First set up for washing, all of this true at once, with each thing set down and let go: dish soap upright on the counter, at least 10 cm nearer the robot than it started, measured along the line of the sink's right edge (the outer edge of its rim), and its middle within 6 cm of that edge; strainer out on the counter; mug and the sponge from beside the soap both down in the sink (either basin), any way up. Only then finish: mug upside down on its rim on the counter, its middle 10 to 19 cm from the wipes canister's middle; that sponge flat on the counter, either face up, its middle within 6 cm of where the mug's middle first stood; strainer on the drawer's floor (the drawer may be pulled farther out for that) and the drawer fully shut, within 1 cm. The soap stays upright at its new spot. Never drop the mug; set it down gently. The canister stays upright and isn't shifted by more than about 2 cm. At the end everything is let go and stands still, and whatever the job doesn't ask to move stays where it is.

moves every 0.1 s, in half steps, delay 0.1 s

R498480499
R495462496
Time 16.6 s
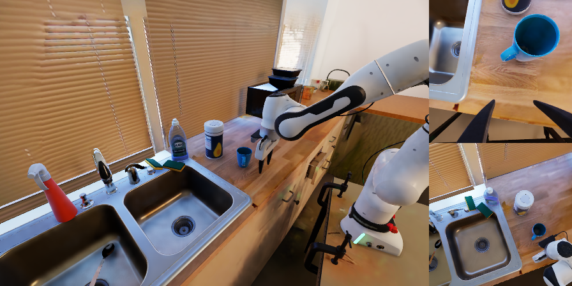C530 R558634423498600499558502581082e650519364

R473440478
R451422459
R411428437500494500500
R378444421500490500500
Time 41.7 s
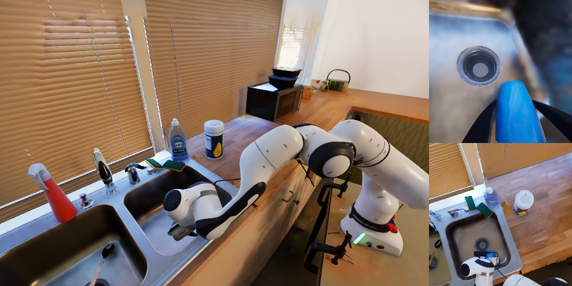C530 R486690382523591534583464542073e576572368

R498504517
R500500500500500500490
hold
R501498498
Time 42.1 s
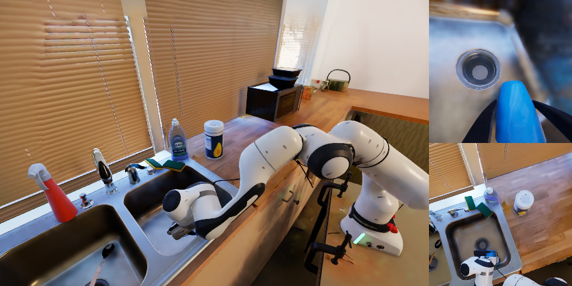C530 R486690383523591535584463541073e576573368

hold
R501498498500500500514
R501498498500500500510
R501498498500500500508
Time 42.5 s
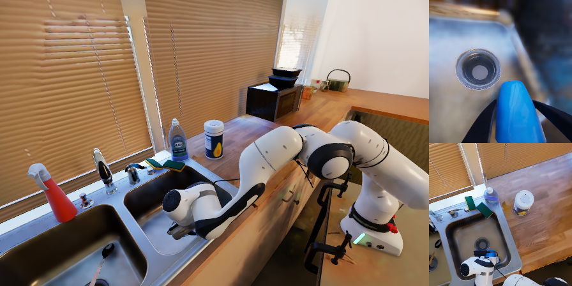C530 R486690383523591535583463541077e576573368

R498492499
R496484500
R493484501
R493466492
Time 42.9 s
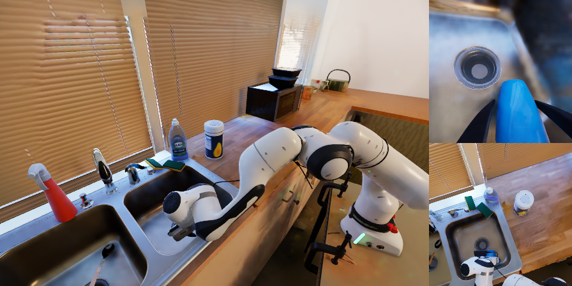C530 R486691382523591535583463541081e575574368

R492448485
R489426477
R490408471
R491394491499498497500
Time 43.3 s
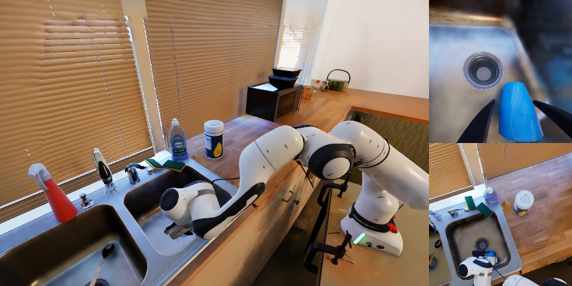C530 R483686381521591536584465541081e576572367

R494386513
R493374552496490503500
R493364583497482507500
R495356607498472513500
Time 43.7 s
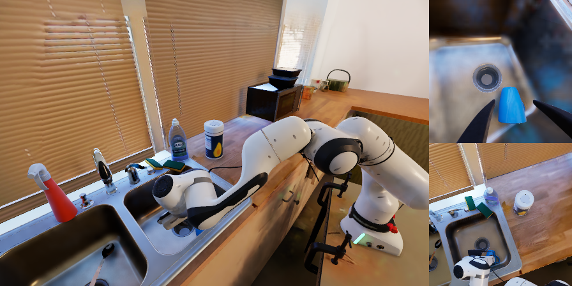C530 R477667384516591538584467543081e579565368

R499354617500464518500
R505356618500460522500
R511360614500458522500
R513362611502458523493
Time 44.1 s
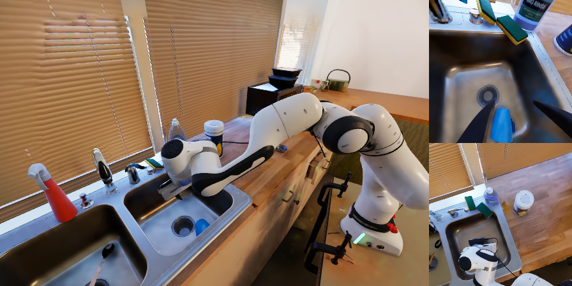C530 R471647400500592540581476554081e586553373

R514364609502458523493
R511366605504458524492
R509368605504456524500
R506368603503456526494
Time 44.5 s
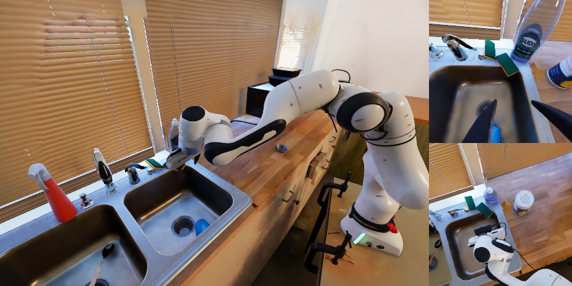C530 R468625418479589539571487569073e597541379

R505370600501456525500
R502370597499458524494
R498370595499458524500
R494370595499462524500
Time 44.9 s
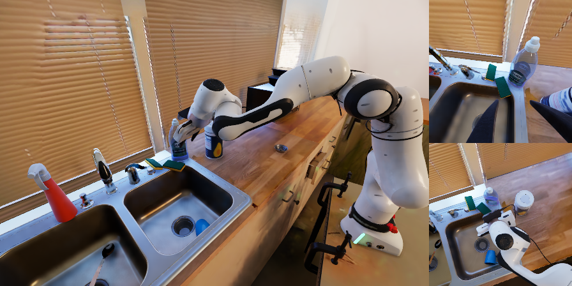C530 R465601438456583534555495583065e606535385

R487370596500464522500
R479384590501472516500
R471396584501480512500
R464440560499486506500
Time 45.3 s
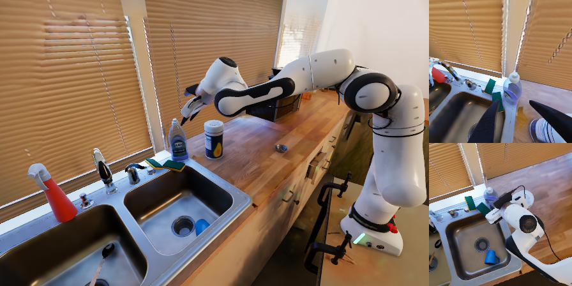C530 R464581453443577529544498590064e609534390

R457480543496490503500
R451520527496492500500
R450542520494492499500
R463538513495494497500
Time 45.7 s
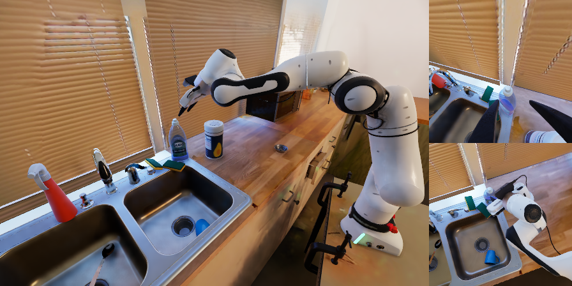C530 R459580459442576528542499591064e606538394

R474522507496494498500
R486506502496494498500
R493498497
R497496496
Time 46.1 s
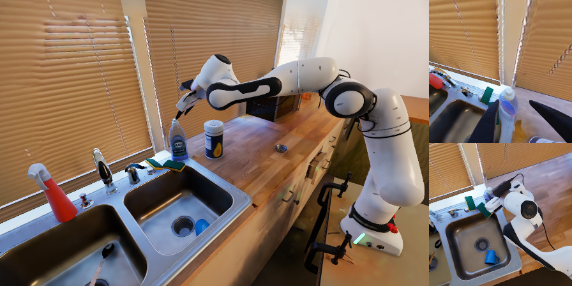C530 R456583461441576527542499591064e603541396

R498500495
hold
hold
R499504502
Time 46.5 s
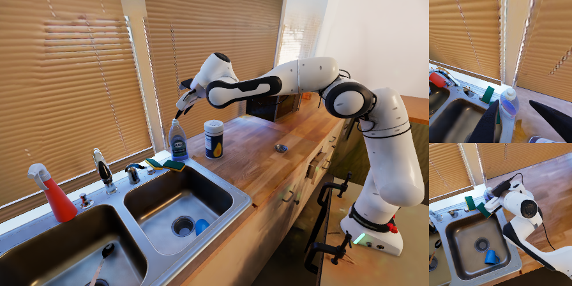C530 R456582459442577526540499592064e603541396

R500504504
R501502503
hold
hold
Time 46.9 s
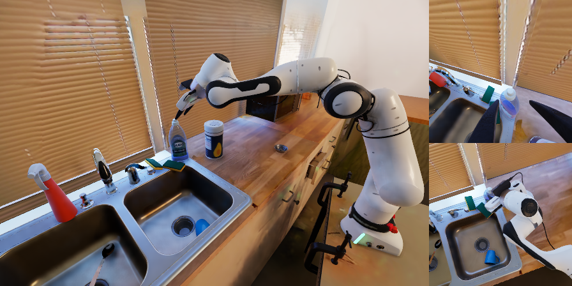C530 R456583460442577525539500592064e602542397

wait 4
R492512503
R482526505
R474538507
R465546512
R460544514
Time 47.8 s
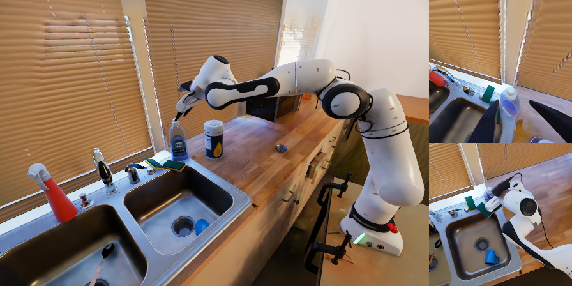C530 R455586460442578524539501592064e601543398

R458538513
R461528512505500504500
R463522511505500503500
R469514509507500503500
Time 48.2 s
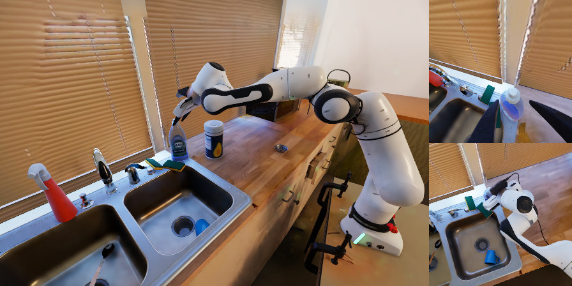C530 R451593462442578523539502592064e597548400

R473510509507500503500
R480506508507500503500
R485502508508502502500
R488498507508502502500
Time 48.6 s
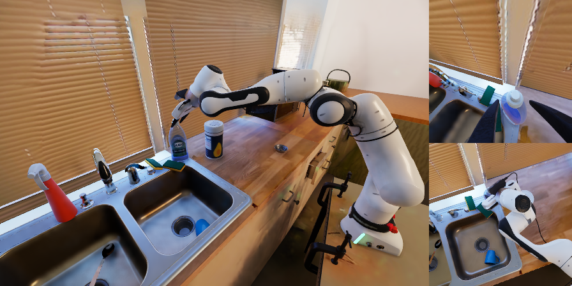C530 R449594462442578522539503592064e595550401

R488496506508502502500
R488498506508502502460
R490500506508502502460
R491500505506502501474
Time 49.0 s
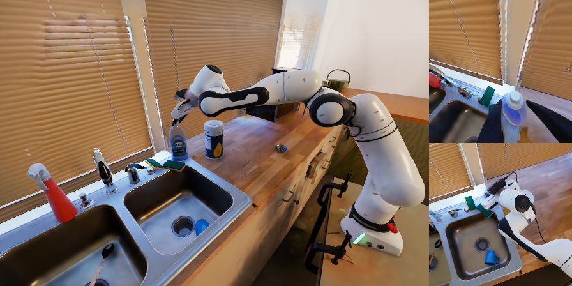C530 R449594463442578524539501592034e595551401

R492502503504502502491
R495502502501502503492
R498502504501502503492
R500502504
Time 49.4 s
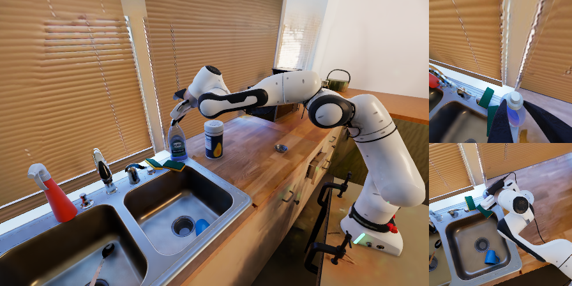C530 R447594463441577525539500592033e594551400

R503502504
R504502502
R504502502
R504502500
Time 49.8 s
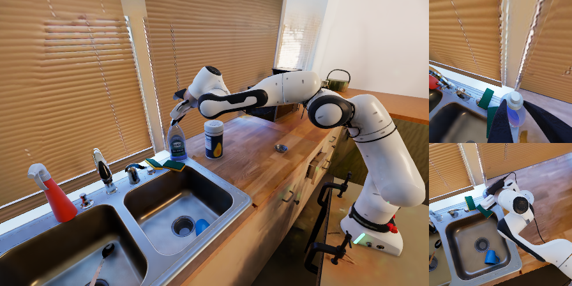C530 R447594463441576526540500592033e594552400

R504502500
R504502500
R504502500
R503502499
R504502500
R504502500
R504502500
R504502500
R504502500
R504502500
R504502500
R504502497
R504502497
R504502497
R504502497
R504502497
R504502497
R504502497
R503502499
hold
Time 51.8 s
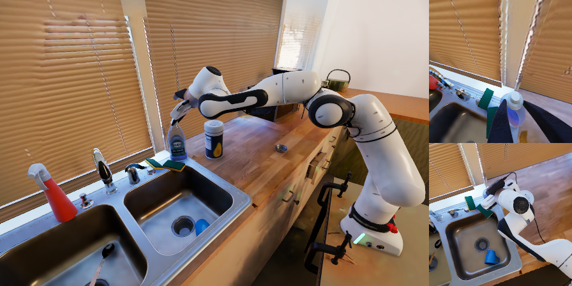C530 R447594463441576526540500592033e594551400

hold
R501478498
R501456498
R512426493499504497490
R521396488498506499490
R556376467501524503490
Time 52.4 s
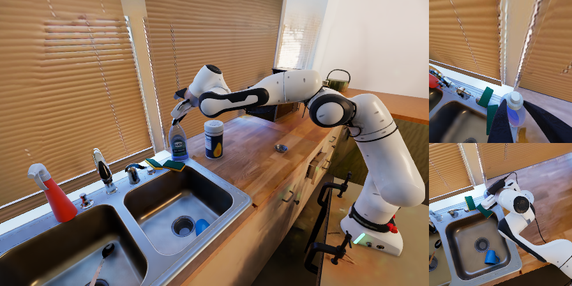C530 R449592463442578525540500592033e596549399

R591370451500540504490
R632402430500554504490
R662436414498562504490
R682478419498566504490
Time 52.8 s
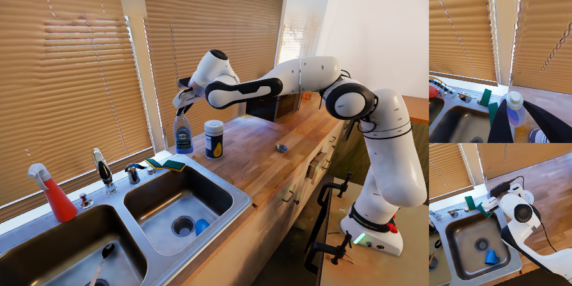C530 R460579458448577536557500582033e604539392

R688506429497566505490
R673522455497556505490
R654526475497546507490
R611526492499532506490
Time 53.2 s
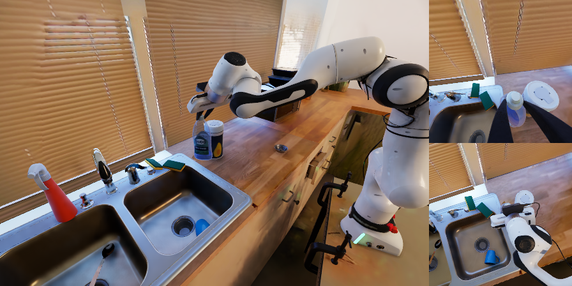C530 R485582449462578550580500560033e622526380

R572524499501520507490
R530518499501510507490
R499512497502502510490
R481498498501500512490
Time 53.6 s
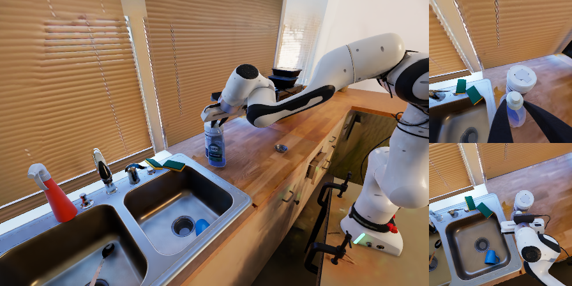C530 R500592448470579554586499551033e630522377

R476486499501498512490
R473480500502500510490
R473486500502500510490
R474492499502500510490
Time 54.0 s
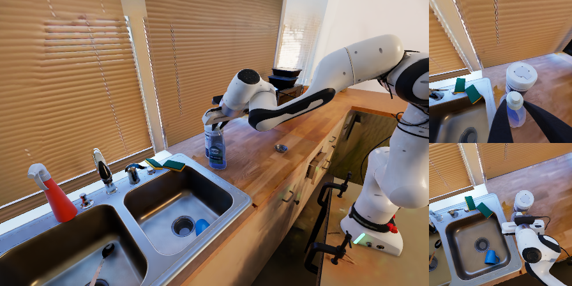C530 R501594448469578554586499550033e631522377

R474498499500500509490
R476496499500500509490
R476496499498500508490
R476496499499500506490
